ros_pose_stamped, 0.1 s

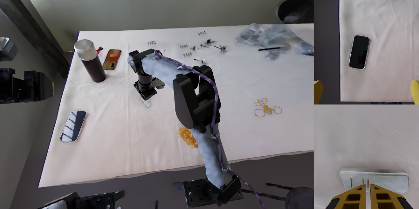R 428 -14 30, 3 2 -100, -88 -48 -4, 1. L 278 281 312, 44 0 -90, 1 -100 0, 93. Camera 57 3 584, 50 -11 -86, -12 -99 6
right_pose: {position: {x: 0.4277, y: -0.0138, z: 0.0299}, orientation: {x: -0.860, y: 0.510, z: -0.009, w: 0.016}}
right_gripper: {position: 0.0006}
left_pose: {position: {x: 0.2776, y: 0.2808, z: 0.3116}, orientation: {x: -0.974, y: -0.005, z: -0.228, w: 0.000}}
left_gripper: {position: 0.0930}

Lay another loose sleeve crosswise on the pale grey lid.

right_pose: {position: {x: 0.4203, y: -0.0107, z: 0.0304}, orientation: {x: -0.850, y: 0.526, z: 0.003, w: 0.000}}
right_gripper: {position: 0.0000}
left_pose: {position: {x: 0.2775, y: 0.2808, z: 0.3118}, orientation: {x: -0.974, y: -0.005, z: -0.228, w: 0.000}}
